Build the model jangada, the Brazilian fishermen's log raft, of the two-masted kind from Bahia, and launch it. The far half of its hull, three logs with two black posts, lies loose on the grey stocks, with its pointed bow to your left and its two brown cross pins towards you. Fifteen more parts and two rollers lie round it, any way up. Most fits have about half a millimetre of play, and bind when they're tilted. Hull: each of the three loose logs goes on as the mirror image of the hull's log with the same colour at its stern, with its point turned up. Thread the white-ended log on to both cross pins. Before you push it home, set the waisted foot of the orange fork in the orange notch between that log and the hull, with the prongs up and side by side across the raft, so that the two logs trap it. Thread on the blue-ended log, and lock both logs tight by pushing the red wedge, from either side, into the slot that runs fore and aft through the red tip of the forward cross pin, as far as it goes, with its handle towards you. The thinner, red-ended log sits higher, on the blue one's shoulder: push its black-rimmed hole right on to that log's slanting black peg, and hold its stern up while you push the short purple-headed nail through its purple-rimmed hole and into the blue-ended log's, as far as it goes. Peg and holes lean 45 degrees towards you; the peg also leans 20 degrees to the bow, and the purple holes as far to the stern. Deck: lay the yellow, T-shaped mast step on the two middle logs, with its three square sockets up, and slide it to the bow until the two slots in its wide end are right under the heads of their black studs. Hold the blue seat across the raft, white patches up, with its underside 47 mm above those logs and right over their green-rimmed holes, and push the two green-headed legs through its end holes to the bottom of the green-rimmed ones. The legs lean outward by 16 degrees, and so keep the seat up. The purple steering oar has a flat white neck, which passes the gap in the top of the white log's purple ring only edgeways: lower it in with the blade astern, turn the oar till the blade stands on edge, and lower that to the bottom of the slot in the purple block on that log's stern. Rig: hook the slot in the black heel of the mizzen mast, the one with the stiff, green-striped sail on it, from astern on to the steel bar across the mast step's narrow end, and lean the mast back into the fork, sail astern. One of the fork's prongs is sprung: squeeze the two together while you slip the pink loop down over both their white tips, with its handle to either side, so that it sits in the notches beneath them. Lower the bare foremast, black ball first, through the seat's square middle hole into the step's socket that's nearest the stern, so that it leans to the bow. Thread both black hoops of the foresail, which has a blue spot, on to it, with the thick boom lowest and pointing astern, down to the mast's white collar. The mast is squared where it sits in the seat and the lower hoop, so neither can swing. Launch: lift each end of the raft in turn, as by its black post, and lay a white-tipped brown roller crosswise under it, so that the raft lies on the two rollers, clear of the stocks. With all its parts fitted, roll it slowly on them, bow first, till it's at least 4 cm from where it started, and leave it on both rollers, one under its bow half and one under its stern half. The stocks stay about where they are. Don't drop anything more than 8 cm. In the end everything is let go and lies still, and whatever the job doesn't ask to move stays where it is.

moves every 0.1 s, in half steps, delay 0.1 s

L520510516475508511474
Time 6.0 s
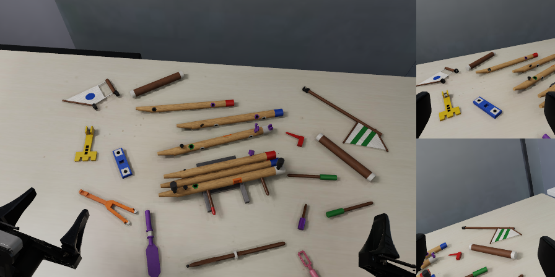C557 R578626292529501596590532472097 L433634305531514594594511467098

L539520530450514521474
L561524546435522531470
L570526553431524533482
L579534564433528537479
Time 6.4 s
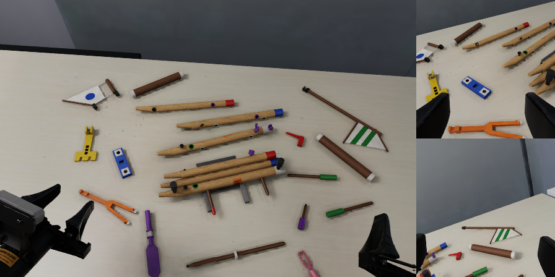C557 R578626292529501596590532472097 L441638312535548581589512455057

L585538570437532536487
L600542578441536534494
L609544584443538532500
L616546591451538529500
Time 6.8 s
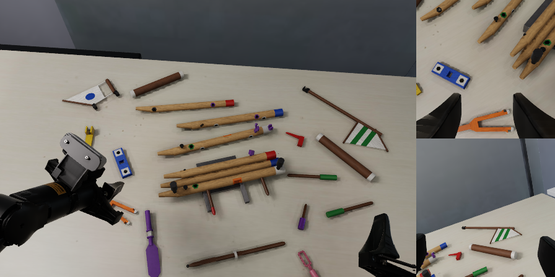C557 R578626292529501596590532472097 L453644324533576556578511438044

L618546593456540526500
L620544594466540520500
L620542594471542515500
L622542594477542510500
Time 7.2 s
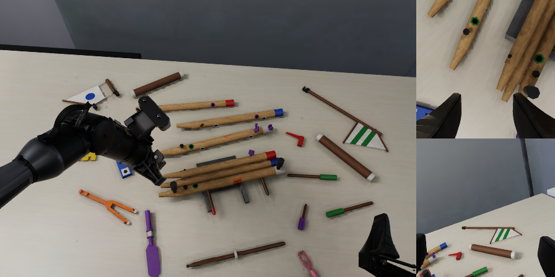C557 R578626292529501596590532472097 L475654344529592526559504419044

L622540592483542508500
L617538585488542503500
L613536581494542499500
L601548566498536496500
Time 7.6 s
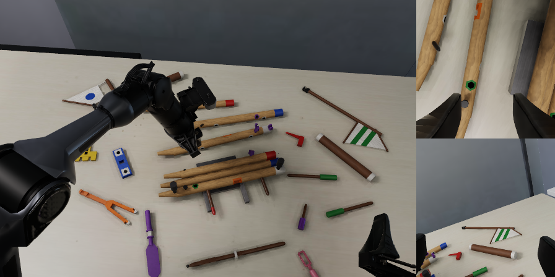C557 R578626292529501596590532472097 L494661361530595513539500408044

L588562553500530496500
L557546526500520496500
L531522505498510498500
L516500494
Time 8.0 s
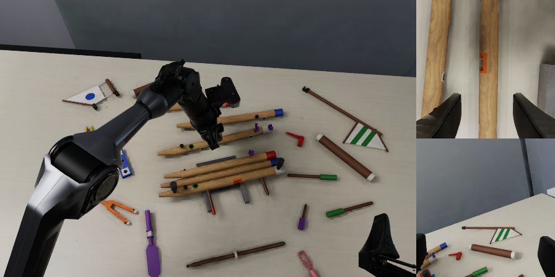C557 R578626292529501596590532472097 L504671368532594509527500404044

L511488493
L509490493
L509494493
L507494493
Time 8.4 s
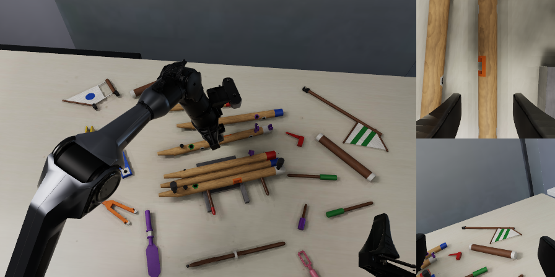C557 R578626292529501596590532472097 L504670368532594509527500404044

L506496495
hold
hold
hold
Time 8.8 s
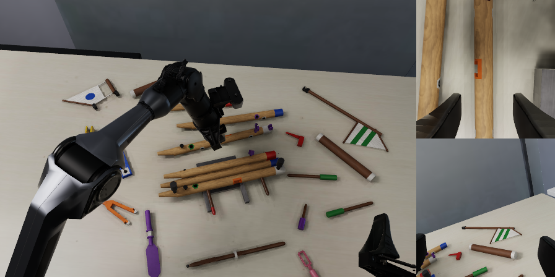C557 R578626292529501596590532472097 L505670367533594508526499404044

hold
L500506502
L498512504
L501524508502498500500
L503538512504498500500
L507548511
L507552509
L505546506
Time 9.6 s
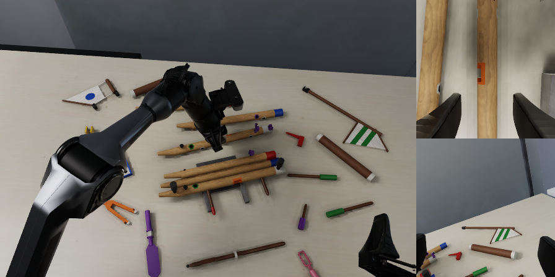C557 R578626292529501596590532472097 L506675369533594510527500404044

L504540504
L502534504
L502530504
L502530502
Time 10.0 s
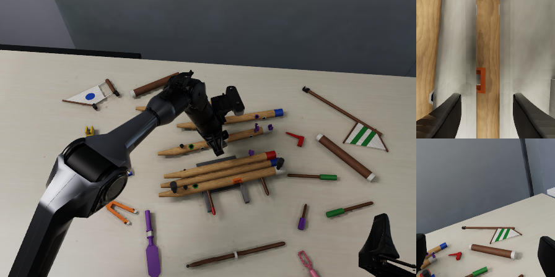C557 R578626292529501596590532472097 L507679369533594510527500404044

L502530502
L502524502
L500516500
L500508500
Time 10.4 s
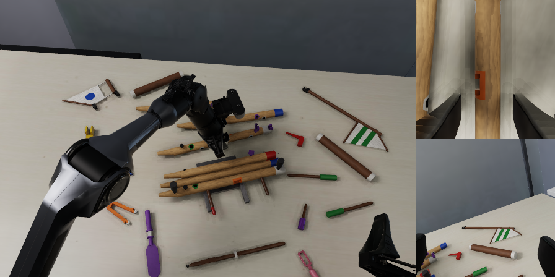C557 R578626292529501596590532472097 L507681369533594509527500404044

L500504502
L500506502
L498504502
L498504502
L500506502
L498506502
L498504502502500500460
L498504502502500500460
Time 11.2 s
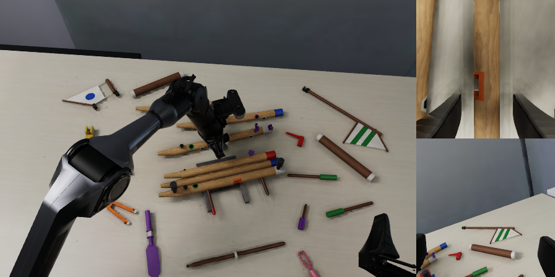C557 R578626292529501596590532472097 L508681369533594509527500404037

L500504500500500500471
L498504500500500500479
L498502500500500500479
L498502500500500500479
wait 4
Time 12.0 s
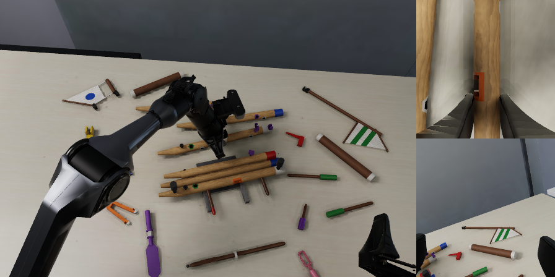C557 R578626292529501596590532472097 L508682369533594510527501404021

L496490502502498500490
L493476507504498500490
L492452505
L492428503
L495394486508496497490
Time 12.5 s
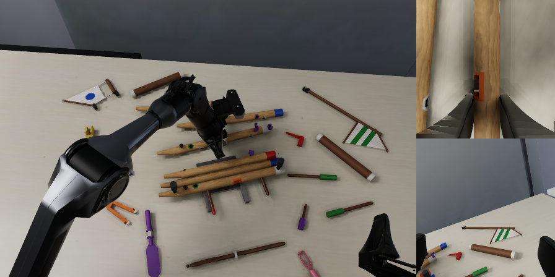C557 R578626292529501596590532472097 L507680369533594510527500404021

L497368472512494495490
L508364437515494492490
L518376404513494491490
L530408374511496491490
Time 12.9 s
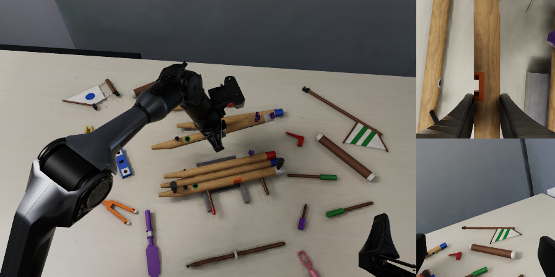C557 R578626292529501596590532472097 L506663363535592515529504404021

L536430360509498489490
L536466356505500491490
L536492354501502492490
L536526362498504496490
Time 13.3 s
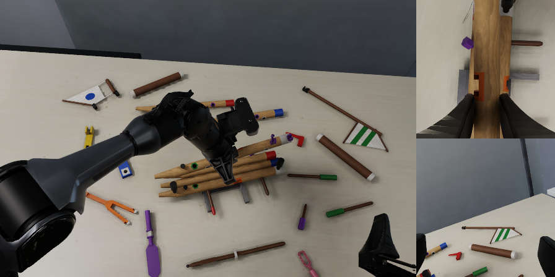C557 R578626292529501596590532472097 L513656335539591516528505404021

L535550368494506501490
L528574397493506507490
L522590419493504509490
L516588460495502507490
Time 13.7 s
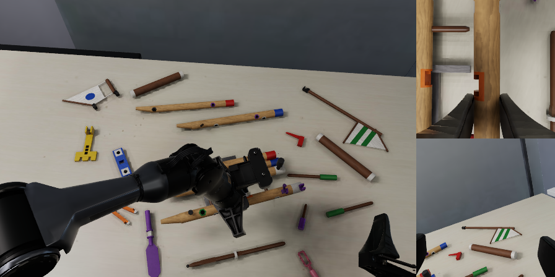C557 R578626292529501596590532472097 L517668315536593509523501403021

L509586489497500506490
L505552506
L507518505
L509496505
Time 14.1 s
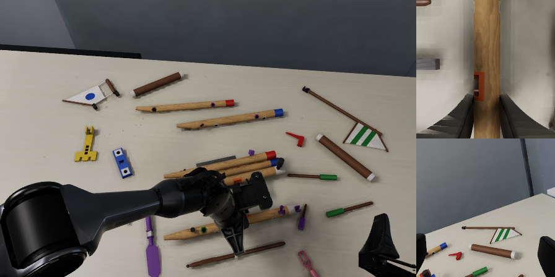C557 R578626292529501596590532472097 L517680313532594508523500403021

L509490505
L508490503
L508490503
L508490503
L508492503
L506492503
L504494502
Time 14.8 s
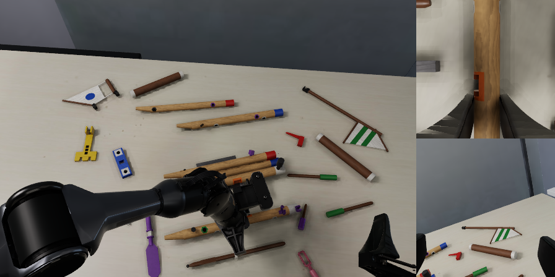C557 R578626292529501596590532472097 L517680313533594508523500403021

L502496500
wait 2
L501496506
L499494512
L497494514500500498490
L494496517
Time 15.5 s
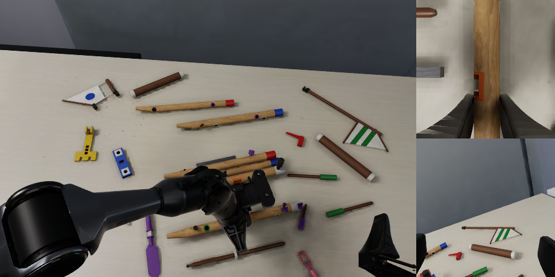C557 R578626292529501596590532472097 L518679314534594509523500403021

L493500511
L495500507
L492504503
L492506501
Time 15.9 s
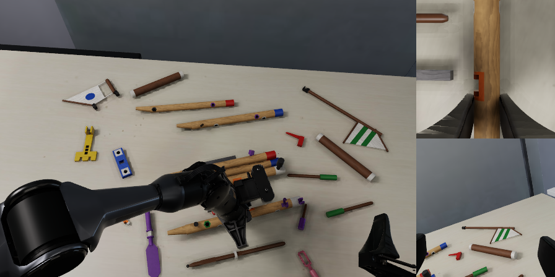C557 R578626292529501596590532472097 L519678316535593509524500403021

L492506501
L492506501
L492506501
L494504501
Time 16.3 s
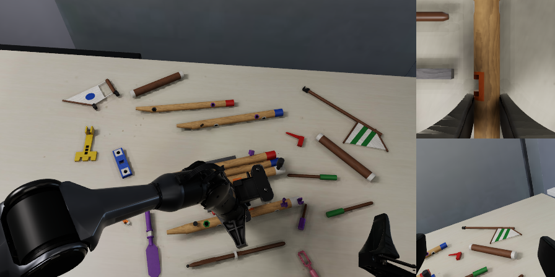C557 R578626292529501596590532472097 L518678316535593509523500403021

L498504498
L498504498
hold
hold
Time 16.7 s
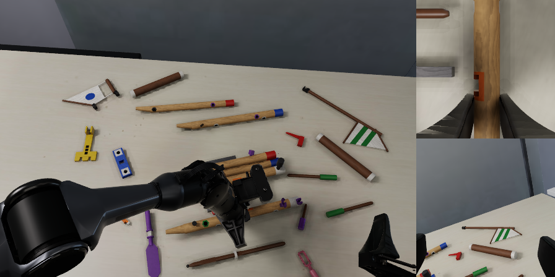C557 R578626292529501596590532472097 L518678316534594508523500403021

hold
L496502502
L495506507
L495504507
L494504505
L496502500
hold
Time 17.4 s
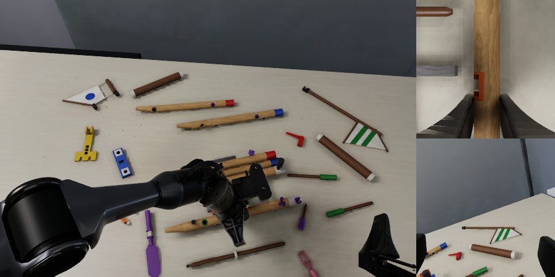C557 R578626292529501596590532472097 L517678317534594508523500403021

hold
L496502502500500502490
L496502504
L495502511
L495500515
L496498517
L498496518
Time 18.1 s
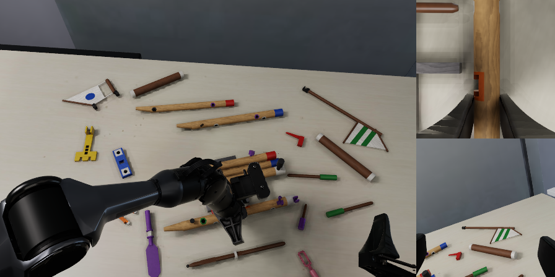C557 R578626292529501596590532472097 L516679318534594508523500403021

L498498520
L498498520
L498498518
L498498518
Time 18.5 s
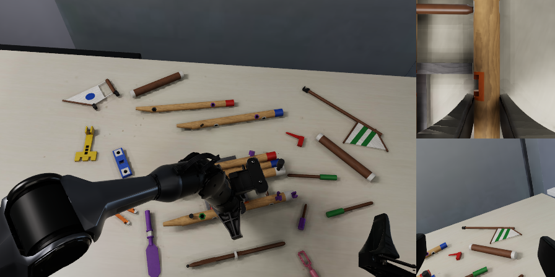C557 R578626292529501596590532472097 L516679321534594508523500403021

L498498518
L498498518
L498498518
L498498518
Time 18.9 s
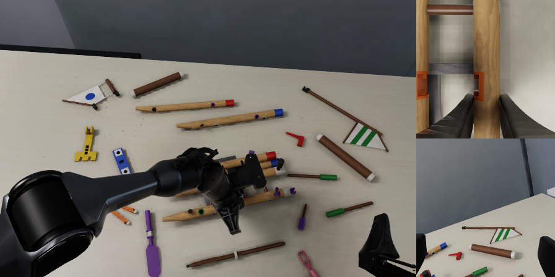C557 R578626292529501596590532472097 L515679323534594508523500403021

L498498518
L500500500
L500500500
hold
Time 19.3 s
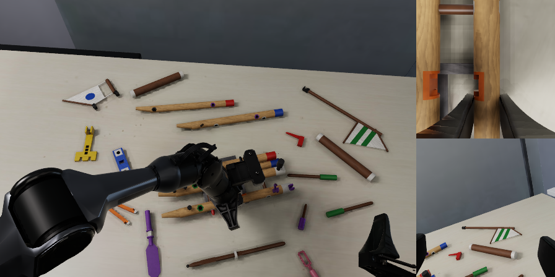C557 R578626292529501596590532472097 L514679325534594508523500403021

hold
L500500504
L499500510500504500490
L499500510
L499500508
L500500504
L500500504
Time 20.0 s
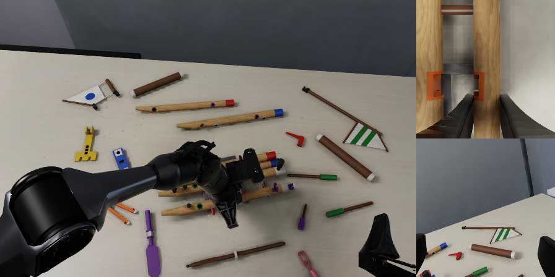C557 R578626292529501596590532472097 L514679326534594507522500402021

hold
hold
hold
hold
hold
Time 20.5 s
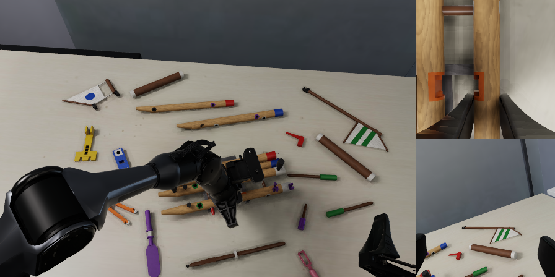C557 R578626292529501596590532472097 L514679326534594507521500402021

hold
L500500500500500500515
L500500500500500500515
L500500500500500500512
hold
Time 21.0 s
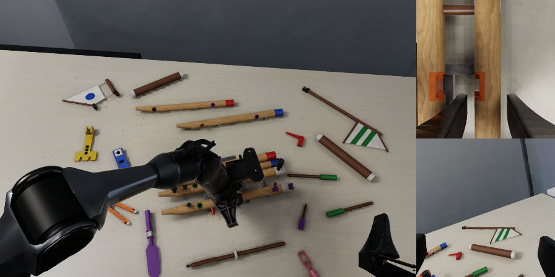C557 R578626292529501596590532472097 L514679326534594507522500402034

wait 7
R494496505500496504494 L494490499
R489492509501492506494 L488482497502502502500
R463496532491476515482 L469452493506504503500
R439498550486462523485 L449422493509506505500
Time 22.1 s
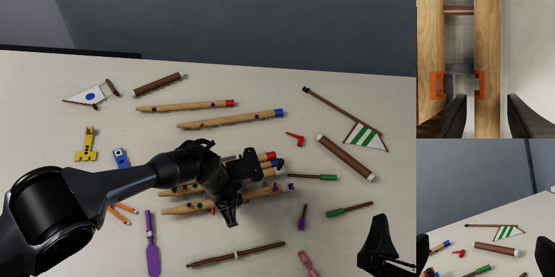C557 R577627294525504597591534475088 L514677326534594507521500402035

R408508564479452526491 L407424493514516517500
R390516569474448525500 L371438495519526528500
R380528562472450519500 L345462496522534540500
R375536553473454515500 L335474495521538546500
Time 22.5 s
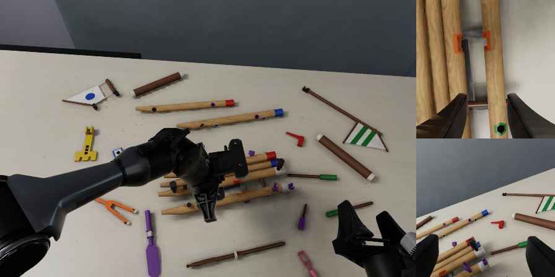C557 R561631303495521598590544495076 L501664325528595512512509401035

R377554538472462503500 L333484495519538548500
R382570530471466495500 L333488497515536551500
R395586515474474481500 L335496497509534553500
R404596504475478472500 L335500497506532556500
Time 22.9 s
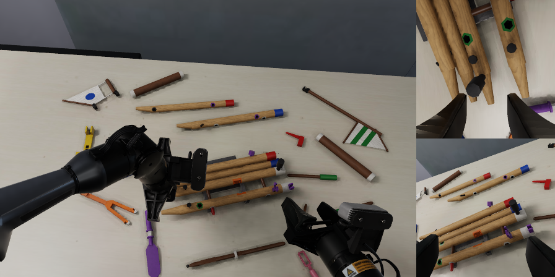C557 R537644309470541586589545509076 L472660325504598519485519403035

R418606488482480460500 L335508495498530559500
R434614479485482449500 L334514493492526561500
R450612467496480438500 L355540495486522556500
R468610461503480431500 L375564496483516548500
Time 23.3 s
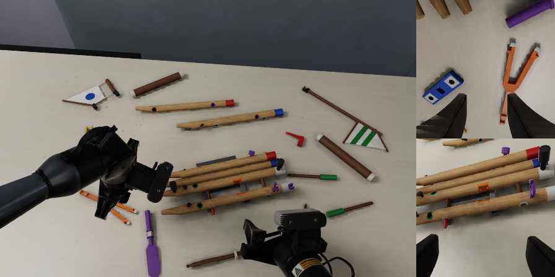C557 R525662305472558577595526515076 L451662325481596519467512406035

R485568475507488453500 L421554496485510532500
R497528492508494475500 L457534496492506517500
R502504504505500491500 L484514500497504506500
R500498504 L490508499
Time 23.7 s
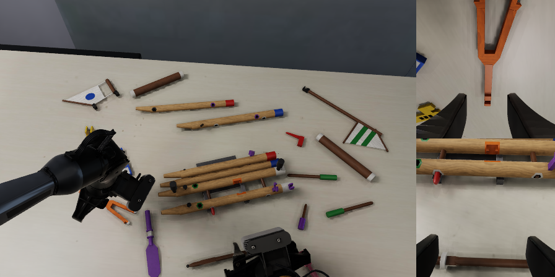C557 R522673300481563576597502523076 L439668325467594514462500407035

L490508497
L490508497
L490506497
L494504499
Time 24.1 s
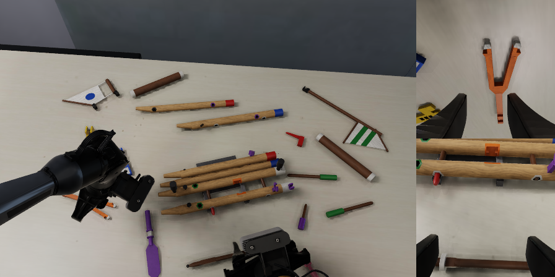C557 R522673301482562576597501523076 L439669325467593513461500408035

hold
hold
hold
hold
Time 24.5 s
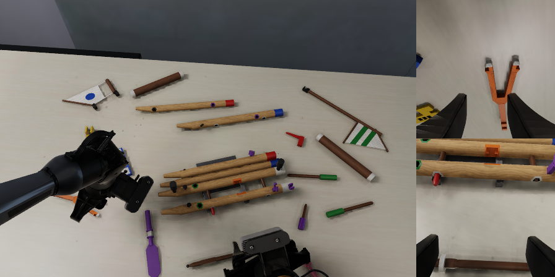C557 R522673301482562576597500523076 L438669325466593513461499408035

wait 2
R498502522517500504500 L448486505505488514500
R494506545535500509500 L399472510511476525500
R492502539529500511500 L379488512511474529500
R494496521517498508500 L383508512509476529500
